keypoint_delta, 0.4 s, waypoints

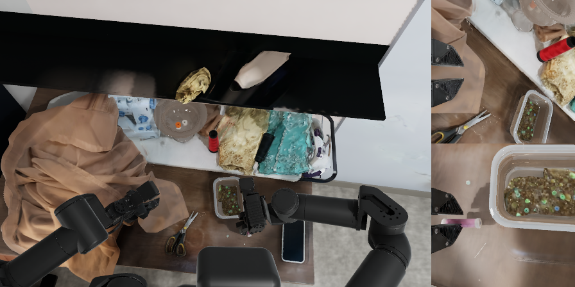R 144 1224 296, 0 100 0, 99 1 14, 13. L -179 1104 372, 35 80 48, 57 23 -79, 19. Camera 1281, 2 89 46, 100 -2 0

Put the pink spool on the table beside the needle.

R506520493506500500494500499 L500500500497499503502501496
